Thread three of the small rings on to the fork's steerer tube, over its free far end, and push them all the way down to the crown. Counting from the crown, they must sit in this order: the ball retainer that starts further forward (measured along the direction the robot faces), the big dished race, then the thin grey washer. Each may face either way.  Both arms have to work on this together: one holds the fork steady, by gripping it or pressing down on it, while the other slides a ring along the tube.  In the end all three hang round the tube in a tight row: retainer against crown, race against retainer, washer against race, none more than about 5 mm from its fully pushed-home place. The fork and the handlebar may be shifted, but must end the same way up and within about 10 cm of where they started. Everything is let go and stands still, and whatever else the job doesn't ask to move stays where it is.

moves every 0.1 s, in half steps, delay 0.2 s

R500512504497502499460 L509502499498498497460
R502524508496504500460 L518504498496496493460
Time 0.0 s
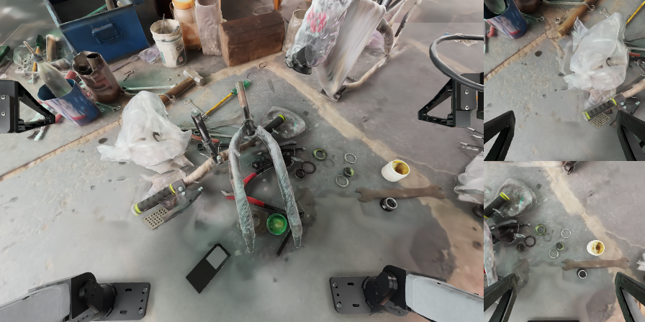C561 R590566304498588548600501502098 L413564302499587548600500502098

R504548518489508502478 L535510495491490485480
R506564529485510502500 L551514492487486480500
R503554524487510501500 L543510494490486480500
R506558525487512501500 L545508493489482479500
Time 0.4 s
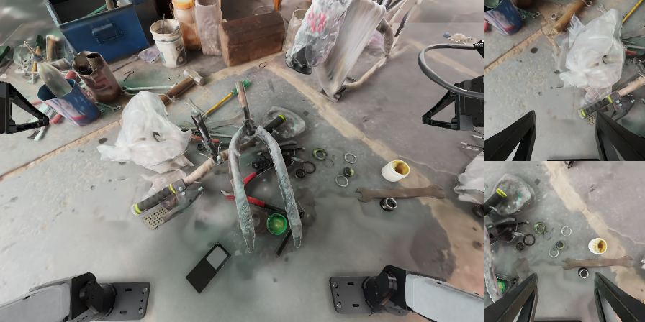C561 R590573305498590543600502500055 L418566301503589545600496503057

R507560526488514500500 L551512492487482475500
R507574531484516501500 L562514494485480472500
R505556523487512501500 L546508495491484477500
R506554522488512500500 L550510493488482477500
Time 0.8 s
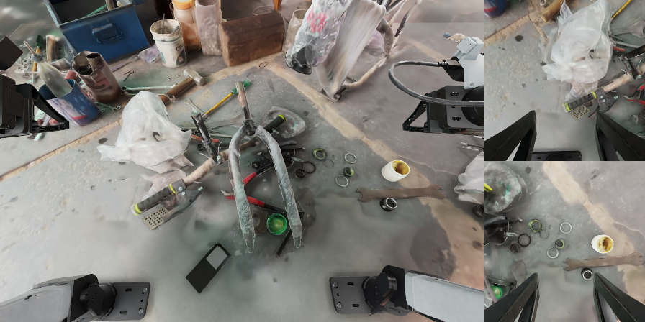C561 R591584310499594534600503495055 L425568300508592539599487510057

R507558526488512500500 L558512490486482473500
R507574531484514501500 L568516489483482468500
R505558523486512499500 L551514492484484474500
R505556523487512498500 L552514489484484474500
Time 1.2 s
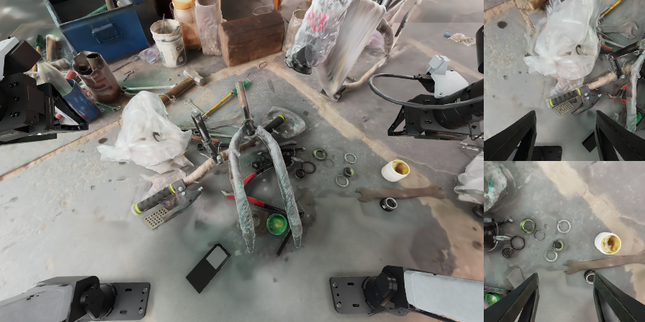C561 R592595313499597526599504489055 L433569300515592535596478517057

R505560527488512500500 L559514489483482473500
R507576531484514501500 L568516489481482469500
R505560520486512499500 L551510492487484475500
R501558521487512498500 L552510494487484475500
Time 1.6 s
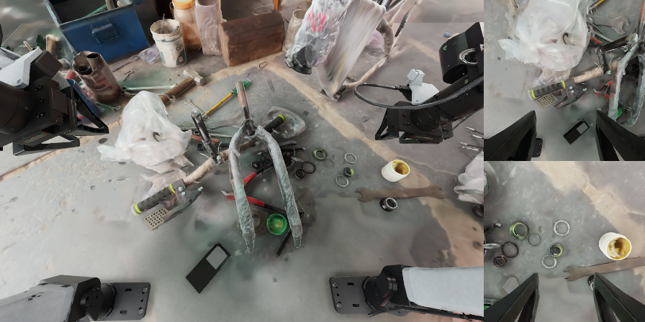C561 R593605317499598517598504482055 L440572298523593529592469525057

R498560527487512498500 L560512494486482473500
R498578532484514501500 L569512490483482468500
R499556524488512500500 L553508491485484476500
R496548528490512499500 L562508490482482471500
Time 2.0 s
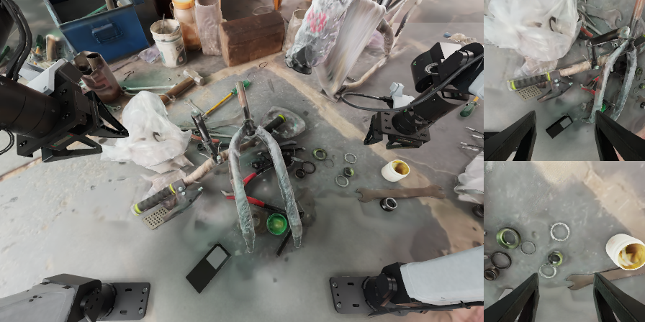C561 R593619320498600506597503476055 L449575297532592525585461534057

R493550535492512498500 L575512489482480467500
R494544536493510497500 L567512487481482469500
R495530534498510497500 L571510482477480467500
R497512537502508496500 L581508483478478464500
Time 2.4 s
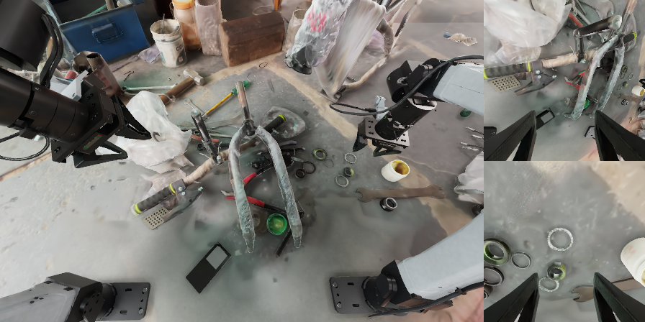C561 R591628321497600496596501471055 L458578297540589521579455542057

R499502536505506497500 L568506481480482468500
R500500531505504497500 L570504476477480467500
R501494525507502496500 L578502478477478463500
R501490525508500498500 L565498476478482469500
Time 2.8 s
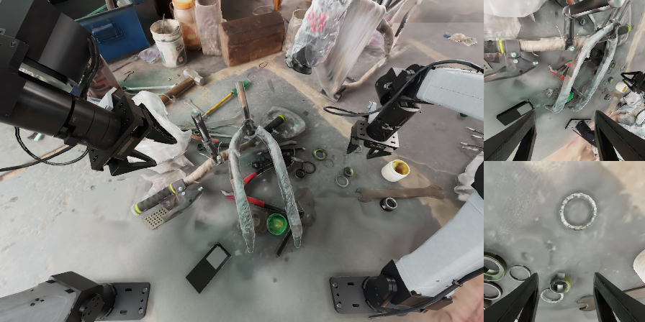C561 R591631323497600494595501468055 L468582297550584518568448552057

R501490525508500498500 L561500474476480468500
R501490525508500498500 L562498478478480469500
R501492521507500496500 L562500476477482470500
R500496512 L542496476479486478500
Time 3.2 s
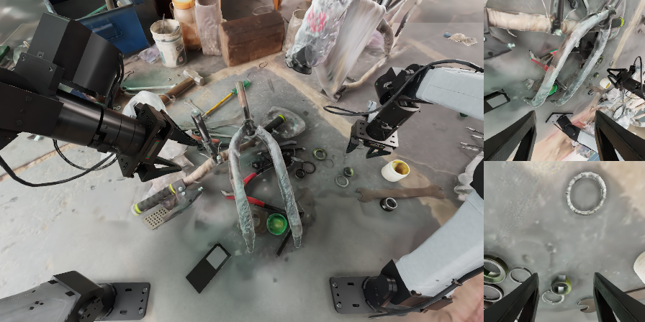C561 R591631324498600496595501468055 L479584296561577517555443561057

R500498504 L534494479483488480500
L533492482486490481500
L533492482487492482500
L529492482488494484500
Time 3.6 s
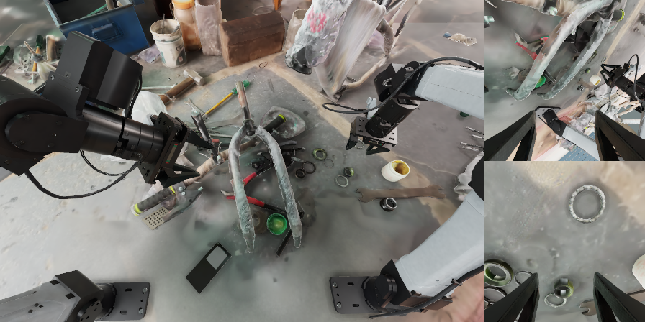C561 R591630326499600497595500468055 L485586294567573516546443568057

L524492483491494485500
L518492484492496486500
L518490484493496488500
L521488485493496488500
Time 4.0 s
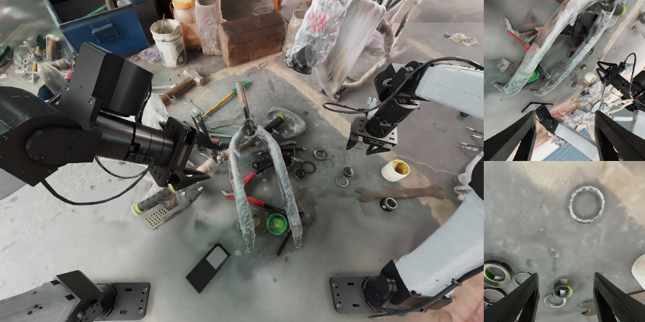C561 R591630326499600497595500468055 L489587294570570516540444573057

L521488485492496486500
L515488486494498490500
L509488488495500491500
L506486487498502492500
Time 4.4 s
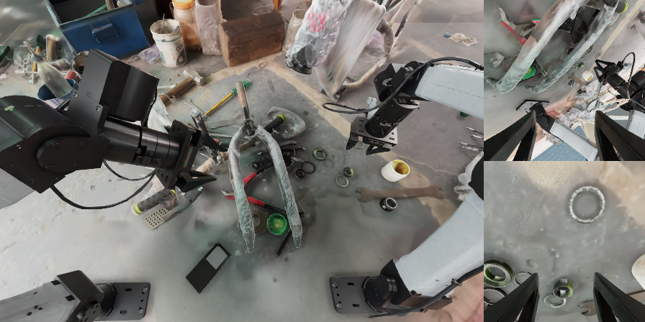C561 R591630326499600498595500468055 L491588293572568516536444575057

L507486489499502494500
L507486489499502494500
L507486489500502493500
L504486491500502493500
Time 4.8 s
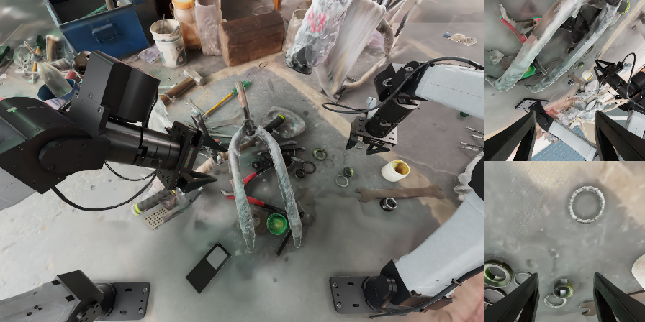C561 R591630326499600498595500468055 L492588293572568515536445575057

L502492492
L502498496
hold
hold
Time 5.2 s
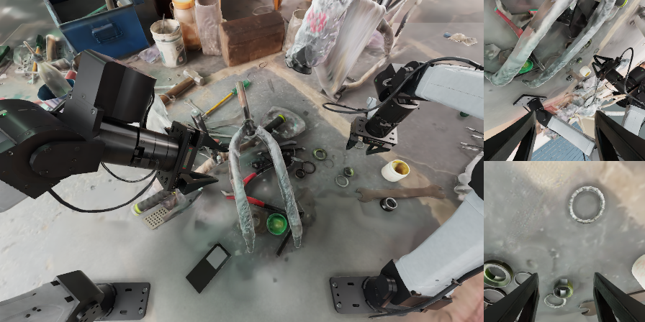C561 R591630326499600498595500468055 L492586292574565515535444575057

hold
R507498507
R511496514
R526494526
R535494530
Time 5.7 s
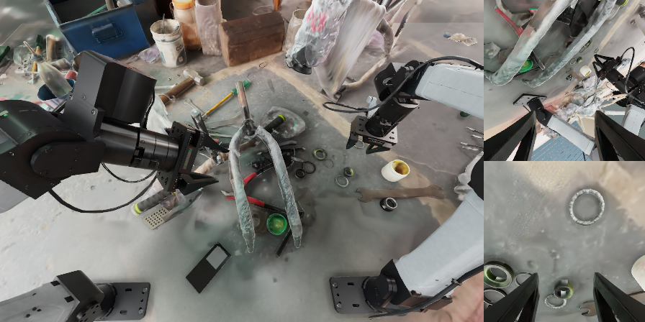C561 R591629329500600500595500468055 L492586292574565515535444575057

R534496524
R535498518
R530498514
R529498513
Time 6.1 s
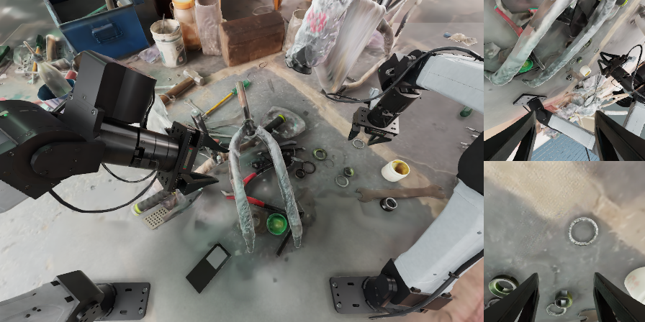C561 R594628334500600500594500467055 L492586292574565515535444575057

R527498509
R525500506
R520500502
R519502500
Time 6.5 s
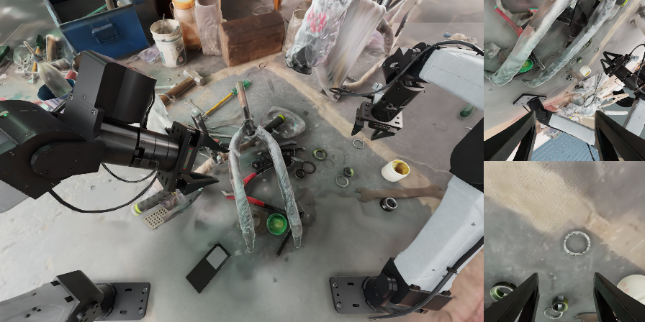C561 R597627338500600500595500467055 L492586292574565515535444575057

R522502501
R523502502
R521502499
R515504493
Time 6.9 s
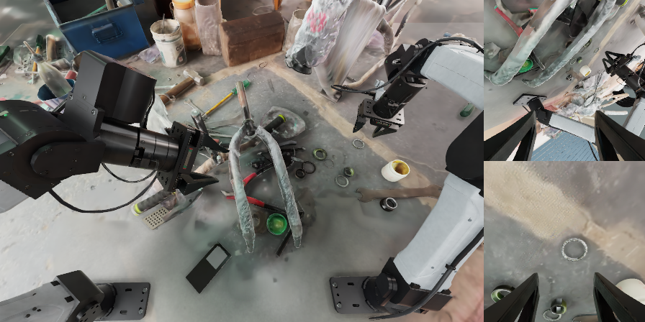C561 R599627340500600500595500468055 L492586292574565515535444575057

R513504490
R512504488
R512504488
R512504488
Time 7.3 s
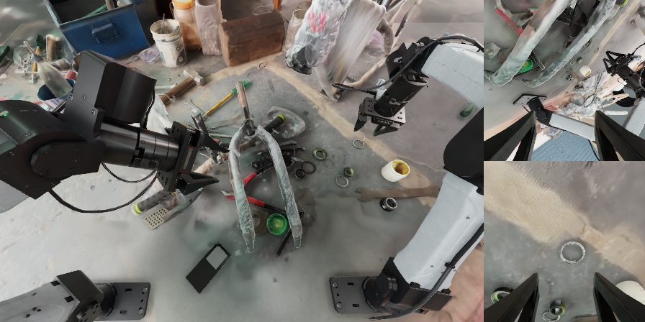C561 R599627341500600500595500468055 L492586292574565515535444575057

R509504492
R504504495
R501504497
hold
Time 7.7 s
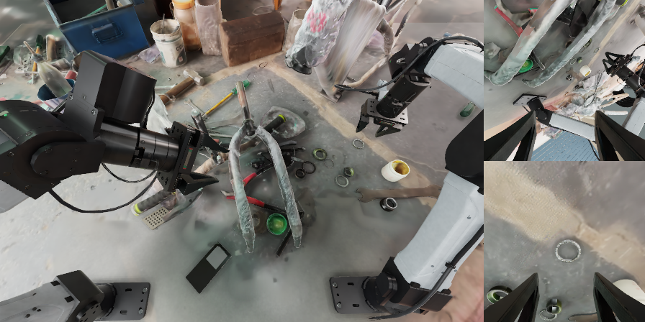C561 R600627339499600499595500468055 L492586292574565515535444575057

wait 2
R502508499
R502516499
R504534495
R504550491
R502548485494500501500
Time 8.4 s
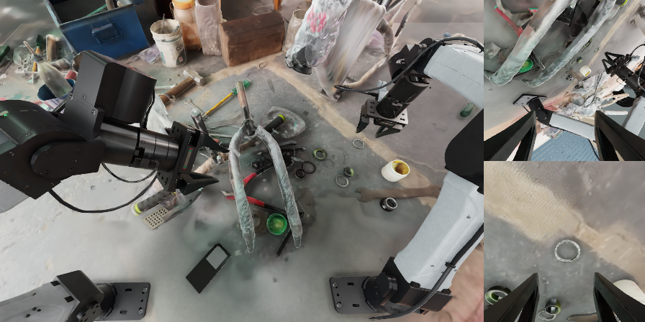C561 R601628340500600500595500468055 L492586292574565515535444575057

R499546484494500501500
R498540489
R497540488
R499534487
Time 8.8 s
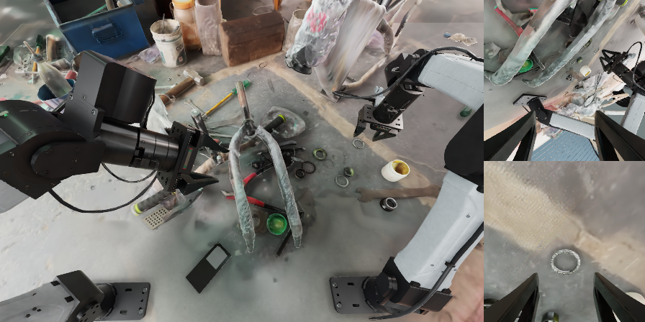C561 R602634340500600499595500468055 L492586292574565515535444575057

R497532488
R498532489
R498530489
R497530488
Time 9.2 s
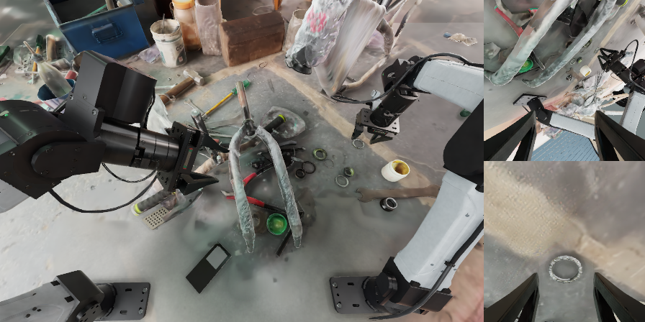C561 R602637340500600499595500468055 L492586292574565515535444575057

R497528488
R497524488
R497522488
R497518488
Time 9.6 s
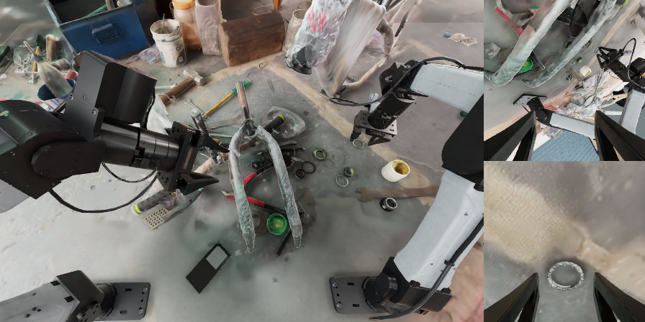C561 R602639339499600499595500468055 L492586292574565515535444575057

R497518488
R497516488
R498516489
R498510492
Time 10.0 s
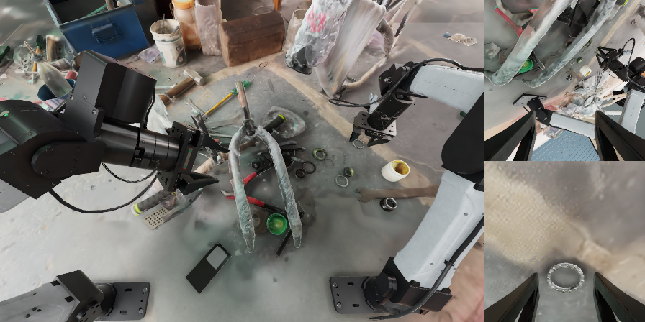C561 R601640339499600499595500468055 L492586292574565515535444575057

R500506496
R500506496
R500506496
R500506496
R500504496
R500506496
R500504496
R500504496
R500506496
R500504496
R500504496498500501495
R500502496498500501495
R498502497498500501493
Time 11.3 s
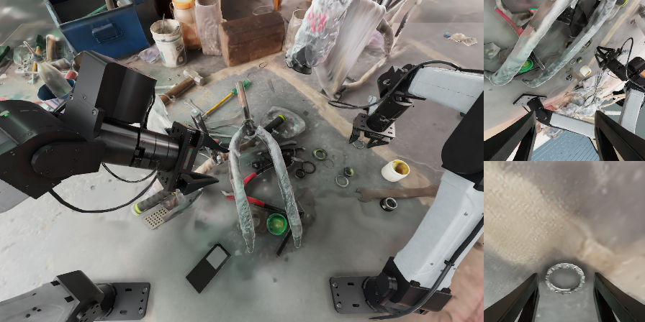C561 R601641338499600498595500468053 L492586292574565515535444575057

R498502497498500501493
R498502497498500501493
R498502497498500501493
R498502497498500501493
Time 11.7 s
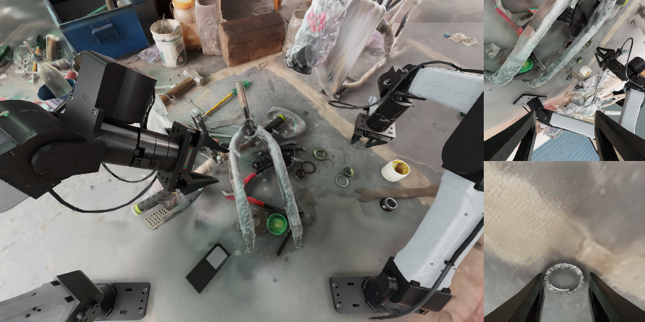C561 R602641338500600498595500468043 L492586292574565515535444575057

R496502498498500501493
R498502497498500501493
R497502499498500501495
R499502498498500501495
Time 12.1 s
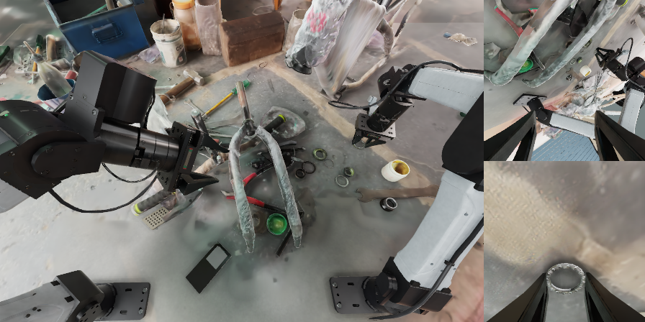C561 R602641338500600498595500468038 L492586292574565515535444575057

R499502498498500501506
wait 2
R500498500
R500494500
R500478500
R501460502
R493434504507500500500
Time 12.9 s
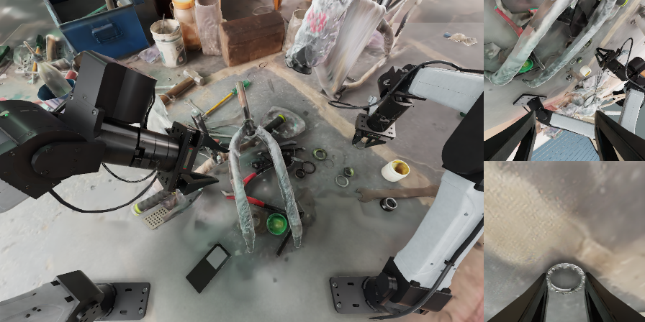C561 R601641337499600496595500468038 L492586292574565515535444575057

R487412513517500501500
R462394500528498504500
R443374491536498506500
R428382479539498509500
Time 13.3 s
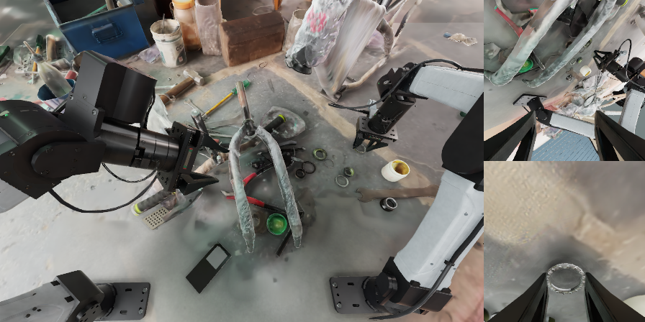C561 R599635332497600493595501468038 L492586292574565515535444575057

R418406478537498510500
R417430469533498512500
R441446480525500510500
R441442480525502510500
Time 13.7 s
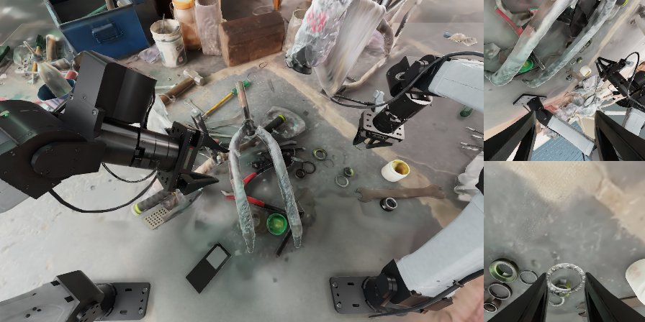C561 R589626326493600506595508471038 L492586292574565515535444575057

R435440479528502511500
R422434466531500512500
R441438480528500511500
R441440480528502511500
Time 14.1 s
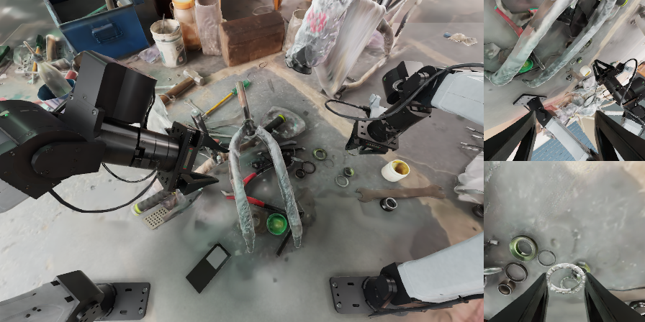C561 R579621320488598515595515474038 L492586292574565515535444575057

R435446474528502511500
R423440463529500513500
R443442476526502512500
R444444478525502513500
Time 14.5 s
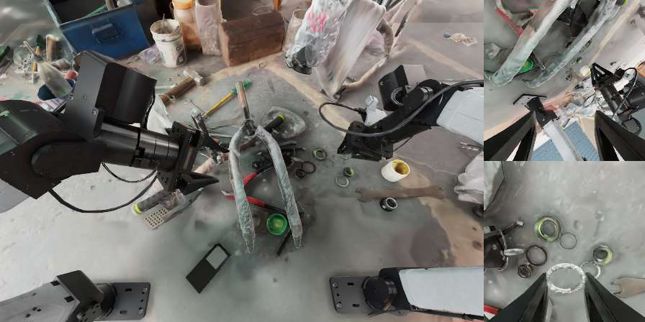C561 R571618315485596522595520476038 L492586292574565515535444575057

R437448471525502513500
R425444462528500515500
R445448475525502513500
R446450477525504513500
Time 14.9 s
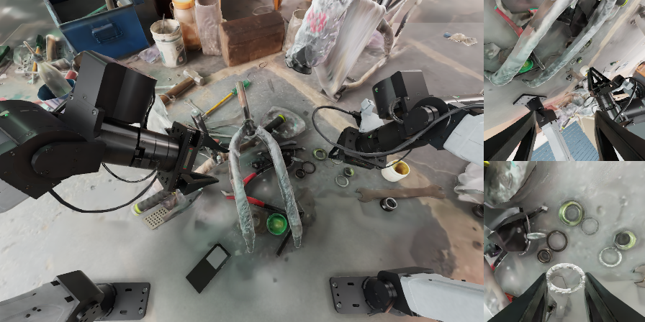C561 R562613309480593531594527481038 L492586292574565515535444575057

R437454473525504513500
R426448464527504514500
R451452478523506511500
R453454482523508511500
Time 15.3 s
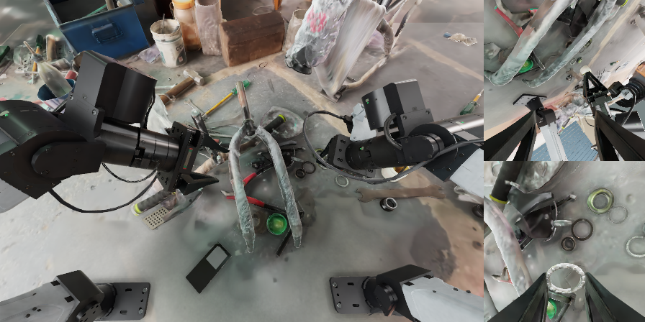C561 R551609303474589538593534486038 L492586292574565515535444575057

R446458481525508513500
R431452472527506514500
R456456482522510512500
R456456485522512512500
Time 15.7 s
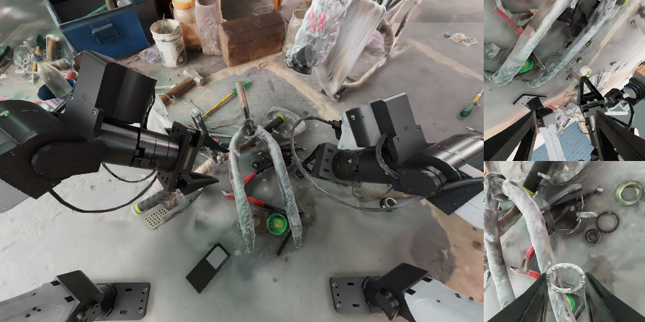C561 R540606299469584545592539492038 L492586292574565515535444575057

R447456486526510515500
R432452478528508515500
R458456486523510514500
R459454487523512514500
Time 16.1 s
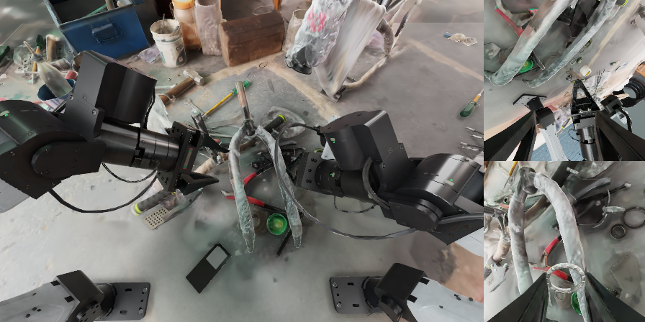C561 R530603295465578551590543497038 L492586292574565515535444575057

R449452487524512516500
R436448483525508518500
R439452488521510515500
R443450495518512515500
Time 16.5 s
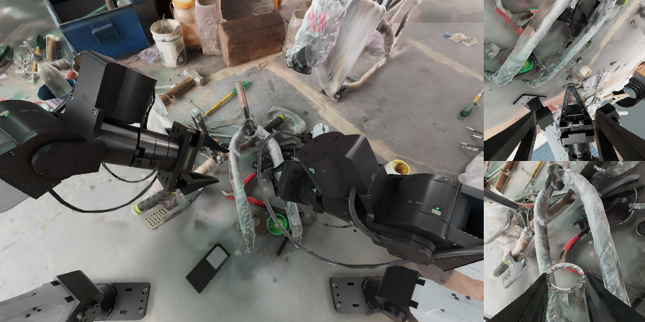C561 R520601291461572557588547502038 L492586292574565515535444575057

R446440500518512515500
R455430507519512519500
R461428510517510520500
R466432509513510518500
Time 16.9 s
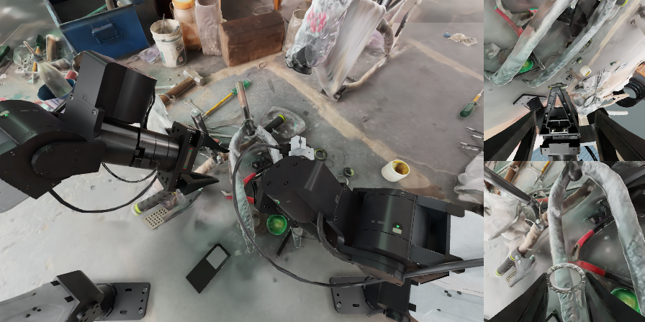C561 R511601288462570561589546503038 L492586292574565515535444575057

R466432509513508518500
R469436507512506516500
R474438507511506517500
R475440506511504517500
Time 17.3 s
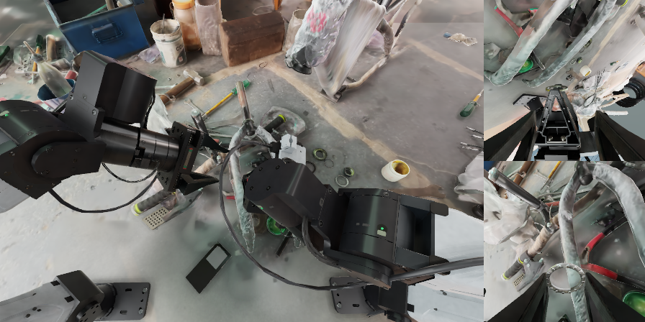C561 R508599289463569562589546502038 L492586292574565515535444575057

R477440505509504515500
R474440504509504515500
R474440504509504515500
R480444503509504515500
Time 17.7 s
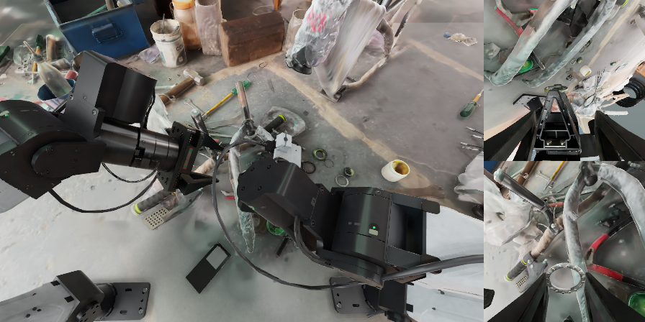C561 R505598289462568563588547502038 L492586292574565515535444575057

R488446503508504514500
R490446504508504514500
R490446504508504514500
R490448504508504514500
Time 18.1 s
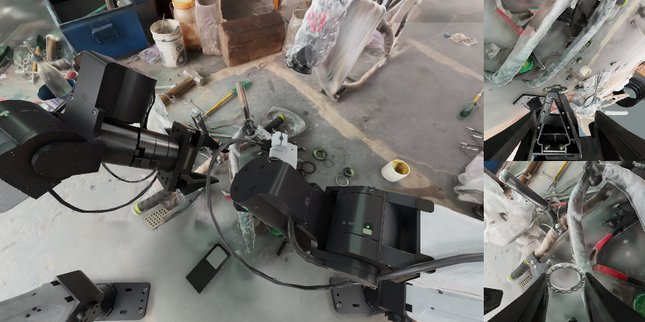C561 R504597289462568563588547502038 L492586292574565515535444575057

R492456502507504512500
R498470501505502509500
R500478500504502507500
R500484500
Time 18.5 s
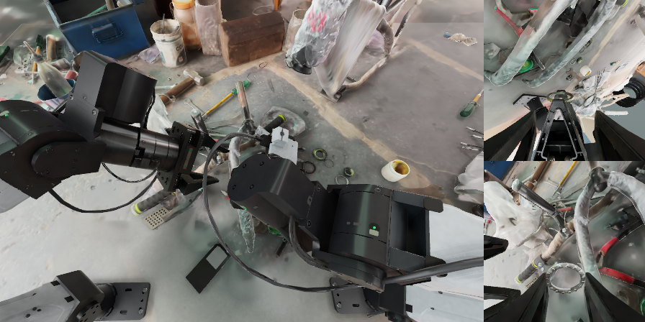C561 R503593289461565565587550502038 L492586292574565515535444575057

R500490500
R500496500
hold
hold
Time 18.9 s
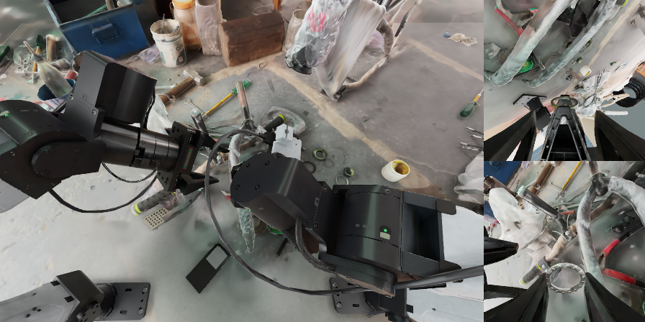C561 R503591289460563566586552502038 L492586292574565515535444575057

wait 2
L506502499
L513506499
L525514499
L529520498498496501500
L527524498497494502500
